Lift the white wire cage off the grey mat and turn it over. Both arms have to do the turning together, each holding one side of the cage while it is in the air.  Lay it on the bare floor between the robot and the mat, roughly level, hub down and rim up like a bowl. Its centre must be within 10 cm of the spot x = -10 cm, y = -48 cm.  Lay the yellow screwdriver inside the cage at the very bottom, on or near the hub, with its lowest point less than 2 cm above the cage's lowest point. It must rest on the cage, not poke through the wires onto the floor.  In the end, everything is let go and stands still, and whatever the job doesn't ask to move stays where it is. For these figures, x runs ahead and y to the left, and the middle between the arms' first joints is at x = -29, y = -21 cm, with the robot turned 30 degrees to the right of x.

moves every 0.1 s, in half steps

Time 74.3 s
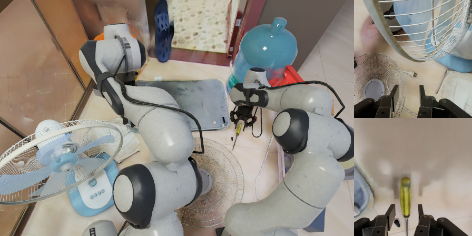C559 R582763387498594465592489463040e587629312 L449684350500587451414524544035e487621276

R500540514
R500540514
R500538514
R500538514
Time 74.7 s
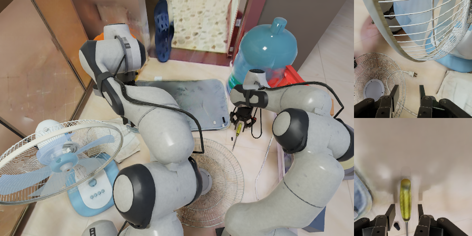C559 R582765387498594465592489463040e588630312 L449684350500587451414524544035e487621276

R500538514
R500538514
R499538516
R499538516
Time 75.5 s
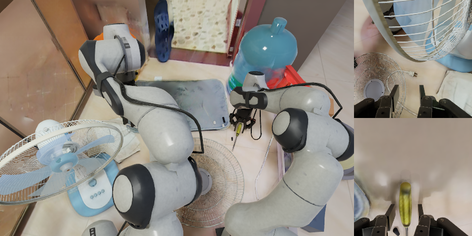C559 R582768387498594465592489463040e588631313 L449684350500587452414524544035e486621276

R499540518
R500500500500500500500
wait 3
R500496500
R500490500
R500492500
R500494500
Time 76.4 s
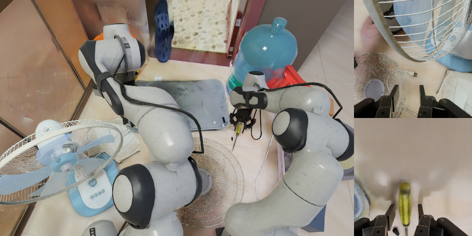C559 R582767387498594466592489463040e588631313 L449684350500587452414524544035e486621276

R498498498500500500460
R498500498500500500460
R496500497500500502461
R496500497500500502476
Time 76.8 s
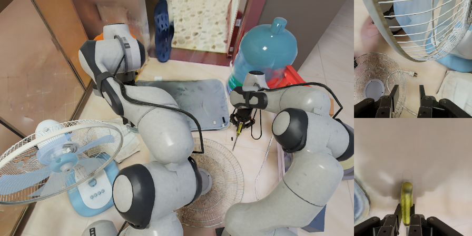C559 R582767387498594466592488463016e588631313 L449684350500587452414524544035e486621276

R496500497500500502484
R496500497500500502484
R496500497500500502484
hold
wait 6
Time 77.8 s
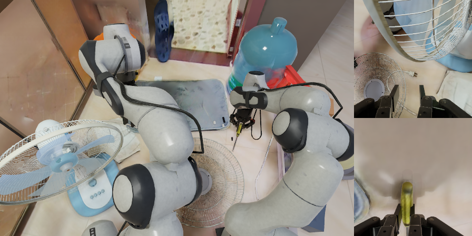C559 R582767387498594465592489463016e588631313 L449684350500587451414524544035e487621276

hold
hold
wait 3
R502492502
R502484502
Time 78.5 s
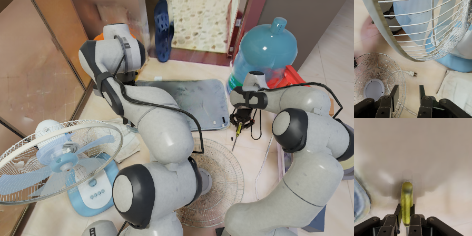C559 R582767386497594465592489463016e588630313 L449684350500587452414524544035e487621276

R502464502
R504446501
R502420498
R502400498
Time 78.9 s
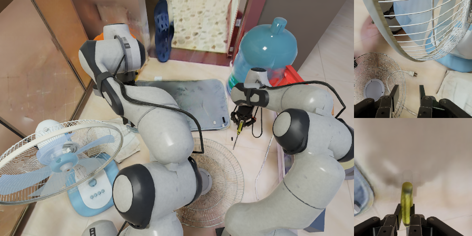C559 R582760387497594465592490463016e587627310 L449684350500587452414524544035e487621276

R496394489498504489490
R491396480497506481490
R481408465498510473490
R473420455499514469490
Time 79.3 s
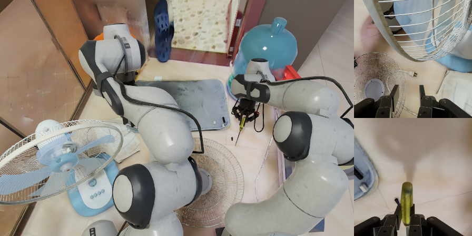C559 R581746385502593465591484461016e582620304 L449684350500587452414524544035e487621276

R465432442501518466490
R462440435502518464490
R459448427506520464490
R458454422506520464490
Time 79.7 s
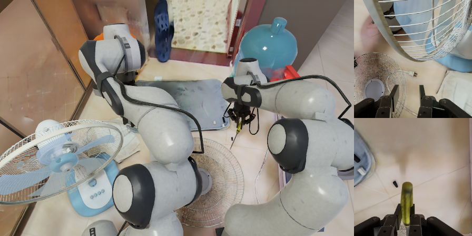C559 R574738375511592464584472454016e574612297 L449684350500587452414524544035e487621276

R473466443506514473490
R471474445508514477490
R467480444509516481490
R470486459510516485490
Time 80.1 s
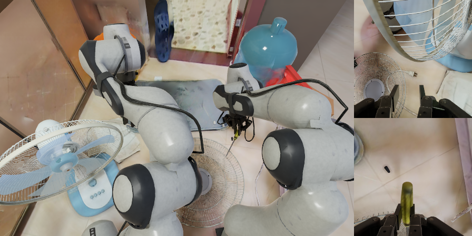C559 R569734365518591463578464449016e568606289 L449684350500587452414524544035e487621276

R459490453512516490490
R451490450511518492490
R456490456511516492490
R451492452511516496490
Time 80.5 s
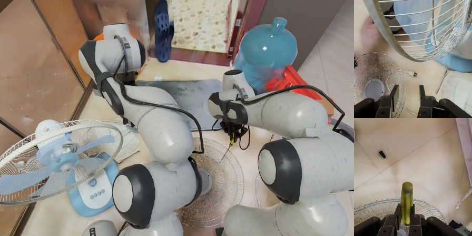C559 R563734356517591462573463442016e563603282 L449684350500587452414524544035e487621276

R446496449511518498490
R452496456510516500490
R449500453510516502490
R445504451509516506490
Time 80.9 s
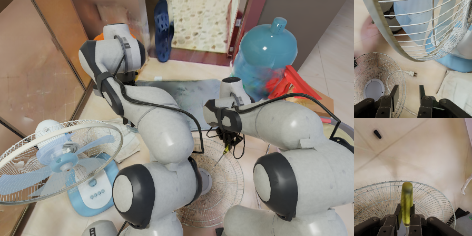C559 R555735346511592462569465437016e559601275 L449684350500587452414524544035e487621276

R450504459509514506490
R446506457509514508490
R443510454508512511490
R449508463508510511490
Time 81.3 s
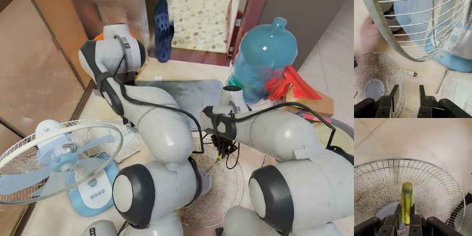C559 R547738337501592461565470431016e556599270 L449684350500587452414524544035e487621276

R448512461508508513490
R444516458508508515490
R453512468508504513490
R451518466510502516490
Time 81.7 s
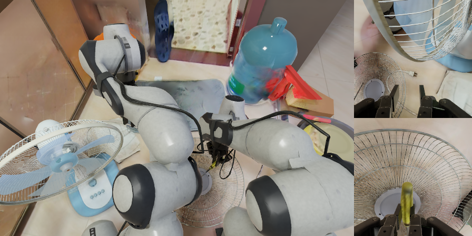C559 R539742329491592461564475427016e553599265 L449684350500587452414524544035e487621276

R445522465510502516490
R455516477510500512490e496498475
R456520475511498510490
R451524476513496510490
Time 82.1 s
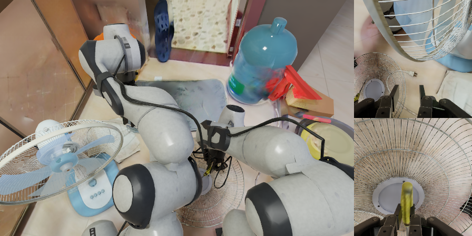C559 R532746323483591463564482426016e553599263 L449684350500587452414524544035e487621276

R447530475515490507490
R449534476518486499490
R464544486517488497490
R474548498512490498490
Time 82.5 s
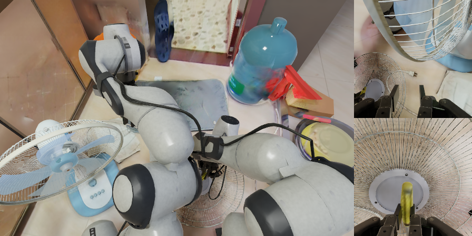C559 R527752318483593467568487427016e552599263 L449684350500587452414524544035e487621276

R483538507508494499490
R484540514
R479542517
R477538517
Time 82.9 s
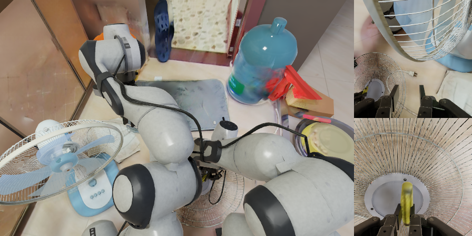C559 R528757317485594470568488427016e552599266 L449684350500587452414524544035e487621276

R477538515
R477534515
R479530517
R481526519
